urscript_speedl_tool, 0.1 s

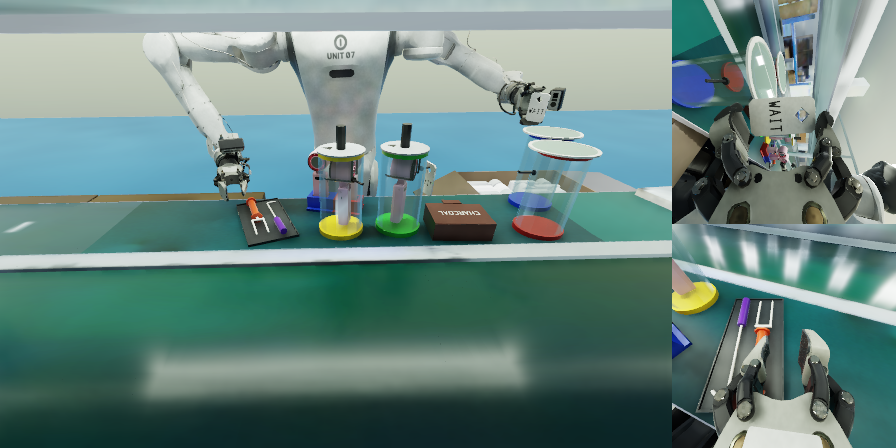R -294 361 811, 35 32 -88, -93 -3 -37, 41. L 627 164 1012, -8 14 -99, -14 -98 -12, 91. Camera 441, 0 50 87, 100 1 0

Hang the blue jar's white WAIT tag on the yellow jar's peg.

speedl(in_tool([0.000, 0.000, 0.000, 0.00, 0.00, 0.00]), a=5) # right
rq_move(165) # right
speedl(in_tool([-0.173, 0.161, 0.186, 0.16, -0.58, 0.28]), a=5) # left
rq_move(149) # left
